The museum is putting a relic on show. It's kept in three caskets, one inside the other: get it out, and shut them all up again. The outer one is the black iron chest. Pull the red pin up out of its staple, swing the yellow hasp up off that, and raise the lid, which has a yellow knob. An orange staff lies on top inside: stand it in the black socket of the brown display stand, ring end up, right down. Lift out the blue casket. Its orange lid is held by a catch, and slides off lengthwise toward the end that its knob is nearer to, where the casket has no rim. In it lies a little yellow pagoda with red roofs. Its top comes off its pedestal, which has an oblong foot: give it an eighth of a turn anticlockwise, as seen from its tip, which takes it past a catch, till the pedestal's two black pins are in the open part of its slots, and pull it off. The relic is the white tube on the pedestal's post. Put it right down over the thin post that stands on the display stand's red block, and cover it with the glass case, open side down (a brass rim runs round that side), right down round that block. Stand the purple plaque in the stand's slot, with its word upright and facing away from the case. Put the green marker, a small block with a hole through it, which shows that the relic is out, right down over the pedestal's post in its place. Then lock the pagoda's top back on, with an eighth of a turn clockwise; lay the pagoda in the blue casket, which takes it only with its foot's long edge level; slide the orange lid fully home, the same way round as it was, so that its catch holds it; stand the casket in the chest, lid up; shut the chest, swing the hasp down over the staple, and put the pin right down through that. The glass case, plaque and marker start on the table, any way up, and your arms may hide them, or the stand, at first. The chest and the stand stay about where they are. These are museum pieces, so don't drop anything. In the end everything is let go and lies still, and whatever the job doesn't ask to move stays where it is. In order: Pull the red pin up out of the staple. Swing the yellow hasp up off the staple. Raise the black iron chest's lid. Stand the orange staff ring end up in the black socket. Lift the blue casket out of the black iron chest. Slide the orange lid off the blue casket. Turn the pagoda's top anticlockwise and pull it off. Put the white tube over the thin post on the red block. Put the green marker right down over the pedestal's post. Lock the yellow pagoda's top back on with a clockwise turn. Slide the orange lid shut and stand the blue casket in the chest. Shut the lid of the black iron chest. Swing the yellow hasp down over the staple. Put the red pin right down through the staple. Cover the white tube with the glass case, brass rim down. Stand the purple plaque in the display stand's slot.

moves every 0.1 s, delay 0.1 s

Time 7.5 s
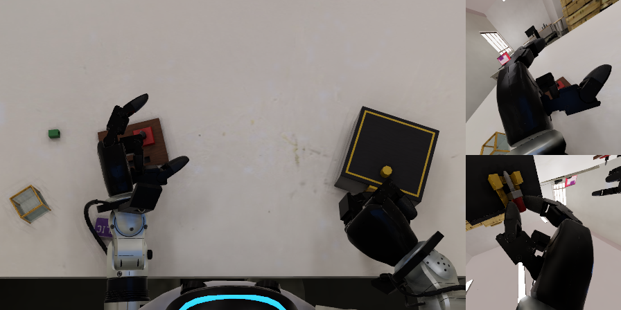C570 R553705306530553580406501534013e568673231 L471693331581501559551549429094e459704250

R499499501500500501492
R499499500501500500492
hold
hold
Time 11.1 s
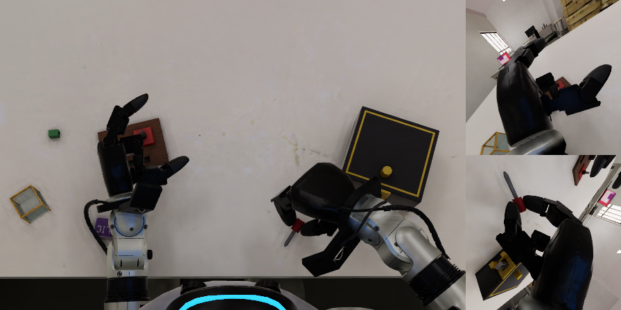C570 R522710297485597482416497555013e572674254 L471693331581501559551549429094e459704250

R495502500494501503492
R495502500494501503492
R494502501493501504492
R494502501493501504492
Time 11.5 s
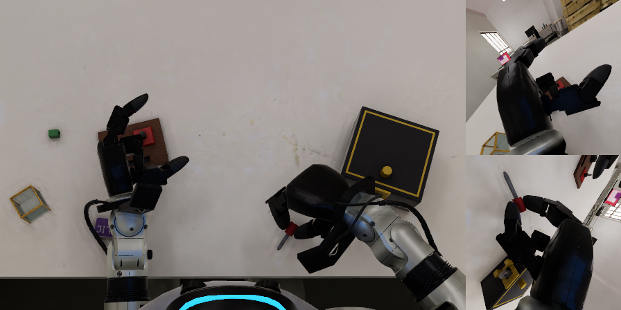C570 R520711296481595473417499556013e571677255 L471693331581501559551549429094e459704250

R493502500493502504492
R495501501495501503492
R498499501
R500498502
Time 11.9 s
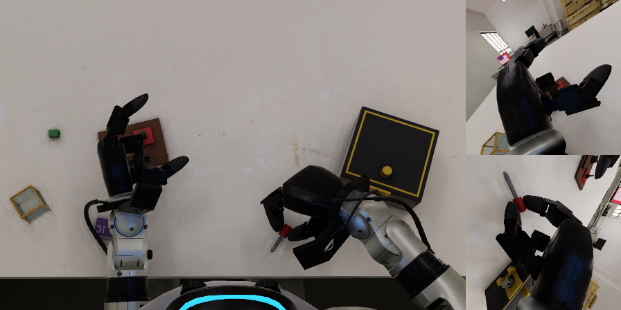C570 R518713295477591467418501558013e570678256 L471693331581501559551549429094e459704250

R500498502
R500498502
R500498502
R500498502
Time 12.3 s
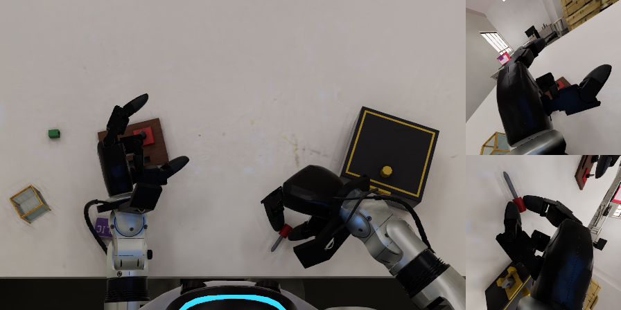C570 R518713296477591466418501558013e569679257 L471693331581501559551549429094e459704250

hold
hold
hold
hold
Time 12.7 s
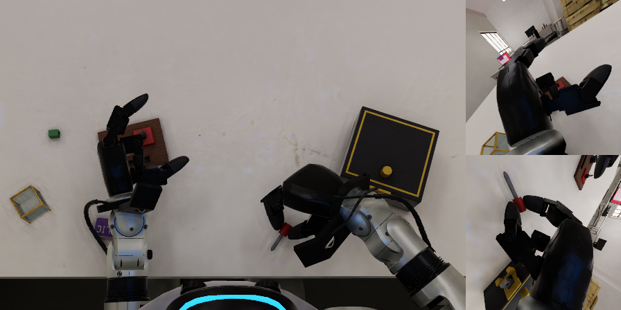C570 R518712296476591466418500557013e570678257 L471693331581501559551549429094e459704250

Re505487505
Re509474512
Re510466517
R497502496e507466518
R499502496e504463520
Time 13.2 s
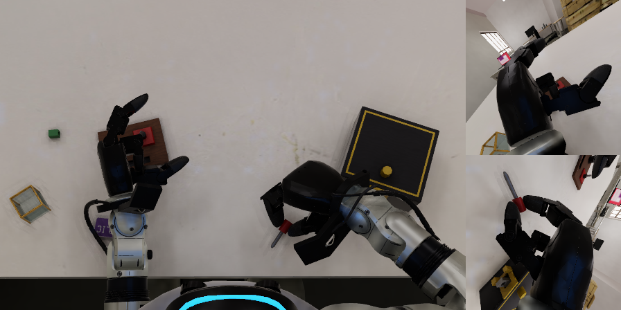C570 R518711297477592468417499556013e572671262 L471693331581501559551549429094e459704250

R503502497e501460522
R506503498499504499492
R508504499499505499492
R507501502500504499492
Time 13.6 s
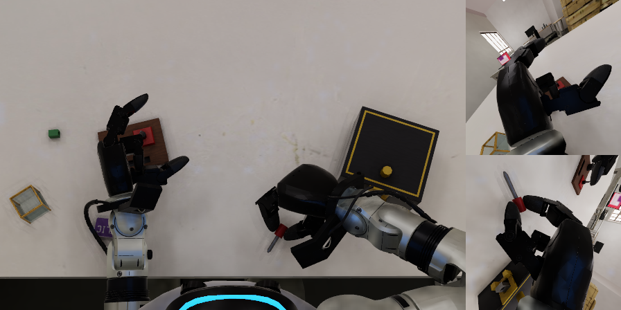C570 R517712295477591465416500555013e572662268 L471693331581501559551549429094e459704250

R505496507503502499492
R504496507503501499492
R502498505
R501498503
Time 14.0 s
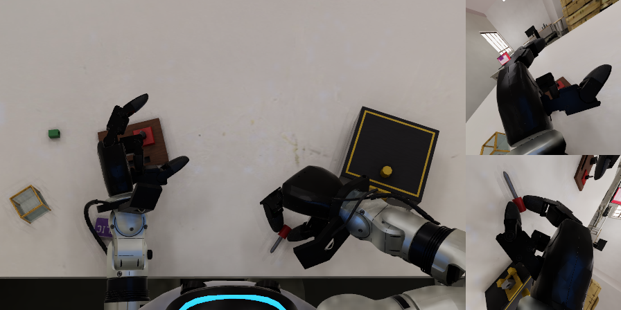C570 R518712295476591466418500557013e573660268 L471693331581501559551549429094e459704250

R501499502
hold
hold
hold
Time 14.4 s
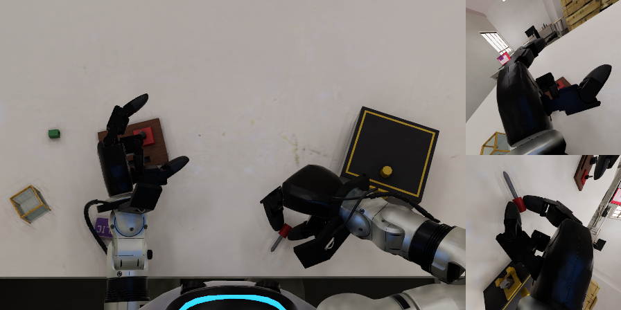C570 R518712296477591466418500557013e572660268 L471693331581501559551549429094e459704250

R500505502
R501510502
R501512501501501500492
R501511500
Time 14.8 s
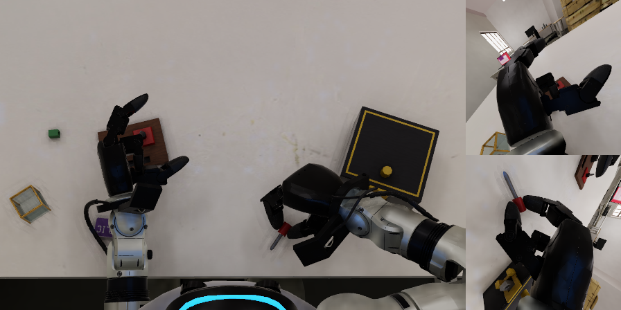C570 R518714296476591467418500558013e572661269 L471693331581501559551549429094e459704250

R500509499
R500509500
R500509499
R500510499
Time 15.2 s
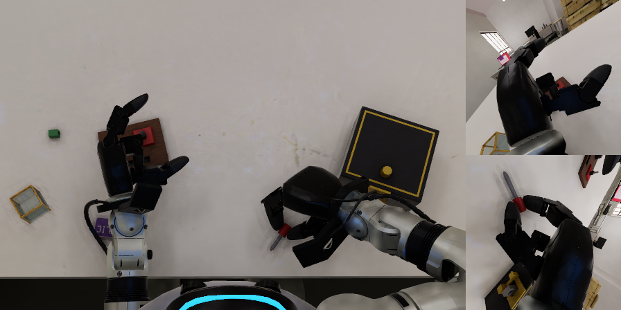C570 R518717297476591467419499559013e572662269 L471693331581501559551549429094e459704250

R500507499
R500504499
R499502498
R499502498
